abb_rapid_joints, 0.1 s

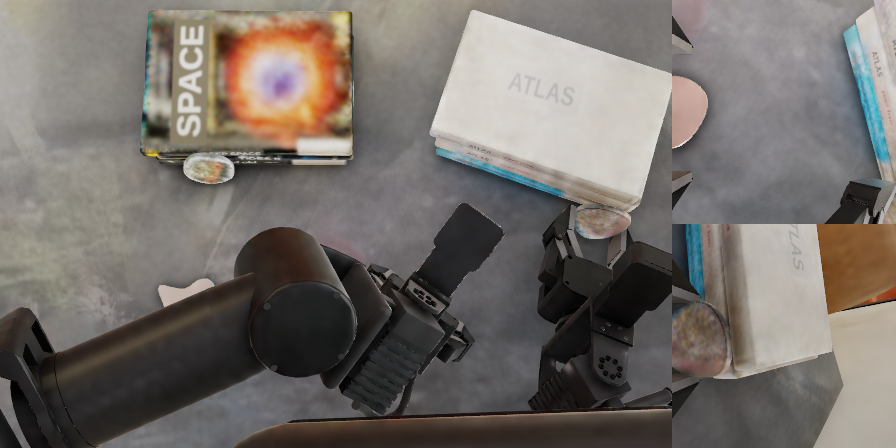R joints 27 -18 22 -98 -31 -8 -39, 340 -241 38, 82 -28 -50, -39 -91 -12, 53. L joints -23 20 -69 -102 81 56 60, 261 -52 40, 27 -22 -94, -63 -78 0, 83. Camera 154 38 911, 22 -1 -98, -2 -100 0
T_ROB_R: MoveAbsJ [26.8,-17.7,22.1,-98.4,-31.3,-7.6,-39.0], vmax, fine, tool0;
T_ROB_R: g_MoveTo 52.9;
T_ROB_L: MoveAbsJ [-23.4,20.2,-68.8,-101.8,81.4,56.0,60.0], vmax, fine, tool0;
T_ROB_L: g_MoveTo 83.0;

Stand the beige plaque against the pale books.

T_ROB_R: MoveAbsJ [25.3,-18.4,23.3,-97.0,-32.2,-8.3,-39.8], vmax, fine, tool0;
T_ROB_R: g_MoveTo 40.4;
T_ROB_L: g_MoveTo 83.9;
